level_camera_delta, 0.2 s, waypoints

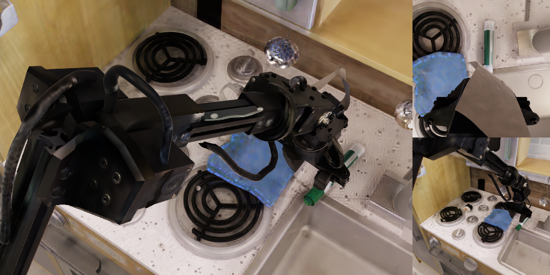R 127 590 362, 18 97 18, 74 -1 -67, 27. Camera 659, 0 82 57, 100 0 0

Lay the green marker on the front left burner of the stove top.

R512505508501498499499
